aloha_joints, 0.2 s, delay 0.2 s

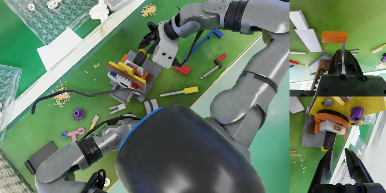R joints -59 -92 71 -8 8 -26 27, 273 -162 167, 35 53 -77, 70 40 59, 25. L joints -74 37 -99 -25 54 -11 -66, 173 7 46, 23 -12 -97, 49 87 1, 5. Camera 91 14 765, 14 -13 -98, -69 -72 0
[-1.297, 0.643, -1.732, -0.437, 0.943, -0.196, -1.144, 0.06, -1.028, -1.600, 1.234, -0.141, 0.132, -0.454, 0.463, 0.30]

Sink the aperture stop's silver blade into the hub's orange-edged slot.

[-1.304, 0.642, -1.724, -0.441, 0.927, -0.197, -1.150, 0.00, -1.021, -1.603, 1.221, -0.142, 0.132, -0.451, 0.461, 0.29]
